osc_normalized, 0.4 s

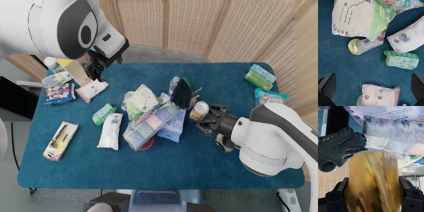R 468 -113 239, 44 74 -51, -86 51 -1, 50. L 542 222 368, -1 0 -100, -87 49 1, 85. Camera 244 12 848, 36 5 -93, 12 -99 -1

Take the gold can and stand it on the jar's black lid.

[-0.098, -0.288, -0.051, 0.004, 0.001, -0.052, 0.76, 0.000, 0.000, 0.000, 0.000, 0.000, 0.000, -1.00]
